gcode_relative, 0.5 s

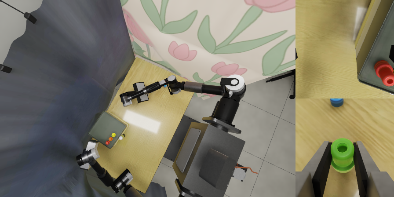R 420 -264 68, -52 -51 -69, -67 74 -3, 18. L 567 296 294, 6 10 -99, 20 -98 -9, 81. Camera 353 -54 1359, 5 -11 -99, -90 -43 0

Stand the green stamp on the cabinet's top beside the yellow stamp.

T1 G91 G1 X23.4 Y98.8 Z79.1 A8.9 B-15.7 C-33.2 S0.0
T2 G91 G1 X0.0 Y0.0 Z0.0 A0.0 B0.0 C0.0 S82.0
